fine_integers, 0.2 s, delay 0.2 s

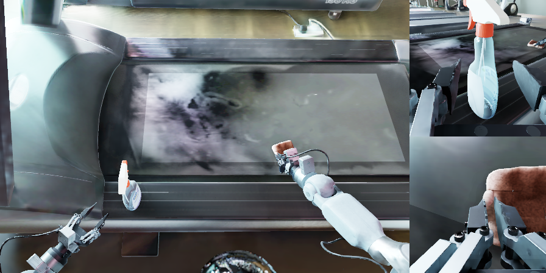R 646 -278 22, 73 27 -63, 34 -94 -2, 9. L 368 378 188, 80 -60 -6, -60 -80 0, 54. Camera 50 56 1280, 48 -2 -88, -1 -100 2
64562,-27788,2172,-26562,-4525,-12686,916,36821,37782,18815,19140,-6397,17968,5425

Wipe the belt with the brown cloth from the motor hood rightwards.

64387,-35667,1480,-27168,-3772,-12780,0,36825,37761,18808,19128,-6395,17979,5530
